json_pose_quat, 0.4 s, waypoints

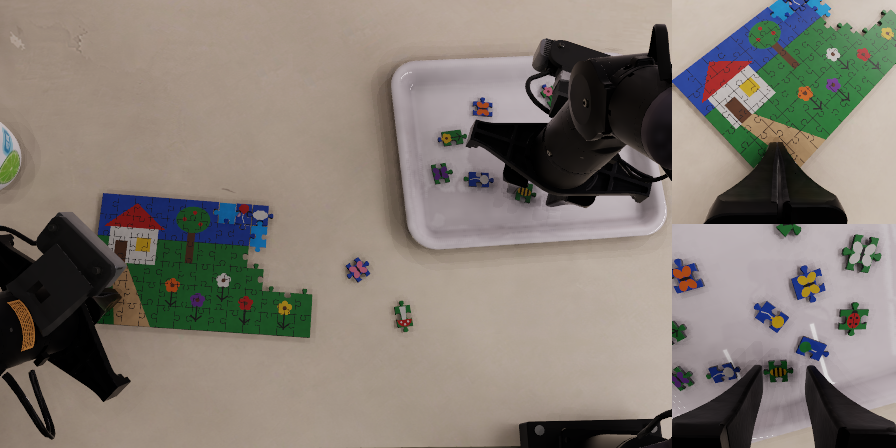R 276 -259 26, 0 -1 -100, -28 -96 0, 33. L 149 136 15, 34 -41 -85, -74 -67 3, 0. Camera -6 4 836, 28 -9 -96, 2 -100 9
{"right": {"position": [0.276, -0.259, 0.026], "rotation": [0.003, 0.990, -0.143, 0.000], "gripper": 0.033}, "left": {"position": [0.149, 0.136, 0.015], "rotation": [0.123, 0.881, -0.386, 0.245], "gripper": 0.000}}

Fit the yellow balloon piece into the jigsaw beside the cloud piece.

{"right": {"position": [0.306, -0.259, 0.055], "rotation": [-0.002, 0.920, -0.393, 0.003]}, "left": {"position": [0.144, 0.142, 0.010], "rotation": [0.119, 0.886, -0.387, 0.229]}}
